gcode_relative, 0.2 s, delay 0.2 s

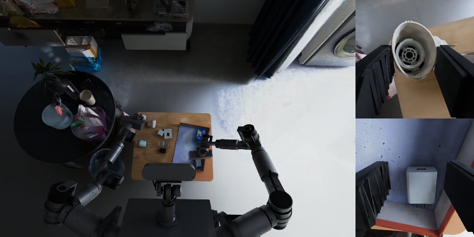R 324 -175 65, 2 2 -100, 9 -100 -2, 52. L 600 247 92, 59 -17 -79, -28 -96 0, 39. Camera 63 -20 1529, 35 -1 -94, 2 -100 1

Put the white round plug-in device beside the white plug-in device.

T1 G91 G1 X0.0 Y0.0 Z0.0 A0.0 B0.0 C0.0 S50.0
T2 G91 G1 X1.5 Y-3.3 Z-5.3 A0.0 B0.0 C0.0 S0.0
